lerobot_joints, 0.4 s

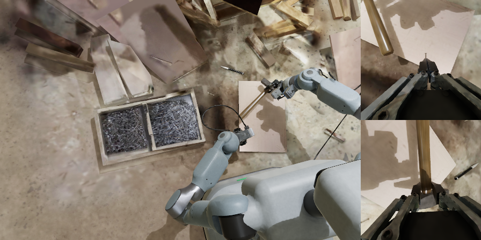R joints -27 40 -38 74 -25 13 -43, 460 -252 79, 18 32 -93, 81 49 32, 24. L joints 62 -63 20 -99 17 38 40, 250 -56 88, 8 -51 -86, -99 -15 -1, 2. Camera 200 331 1525, 15 -4 -99, -26 -97 0
{"right_j1.pos": -26.7, "right_j2.pos": 40.4, "right_j3.pos": -38.3, "right_j4.pos": 74.0, "right_j5.pos": -24.5, "right_j6.pos": 13.1, "right_j7.pos": -42.6, "right_grip.pos": 24, "left_j1.pos": 61.6, "left_j2.pos": -62.8, "left_j3.pos": 20.0, "left_j4.pos": -99.5, "left_j5.pos": 16.6, "left_j6.pos": 38.0, "left_j7.pos": 39.9, "left_grip.pos": 2}

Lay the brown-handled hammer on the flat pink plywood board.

{"right_j1.pos": -27.8, "right_j2.pos": 39.9, "right_j3.pos": -39.7, "right_j4.pos": 71.8, "right_j5.pos": -27.0, "right_j6.pos": 17.1, "right_j7.pos": -39.7, "right_grip.pos": 0, "left_j1.pos": 64.9, "left_j2.pos": -69.2, "left_j3.pos": 22.0, "left_j4.pos": -93.3, "left_j5.pos": 18.5, "left_j6.pos": 35.4, "left_j7.pos": 34.0, "left_grip.pos": 0}
